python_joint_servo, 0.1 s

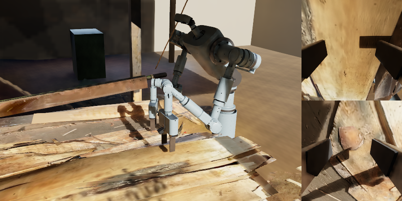R joints 157 -107 36 83 13 -112 88, 351 -43 54, -1 0 -100, 47 88 -1, 69. L joints -149 -88 102 -113 -7 132 -17, 445 416 160, -1 2 -100, 3 -100 -2, 88. Camera 1007 1670 906, -33 -88 -34, -94 35 0
right.servo_j([2.738, -1.875, 0.632, 1.443, 0.234, -1.952, 1.530])
right.gripper.move(0.069)
left.servo_j([-2.601, -1.536, 1.783, -1.978, -0.120, 2.309, -0.304])
left.gripper.move(0.088)

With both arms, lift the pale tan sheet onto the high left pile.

right.servo_j([2.732, -1.869, 0.625, 1.456, 0.227, -1.951, 1.525])
right.gripper.move(0.068)
left.servo_j([-2.606, -1.537, 1.785, -1.974, -0.121, 2.308, -0.304])
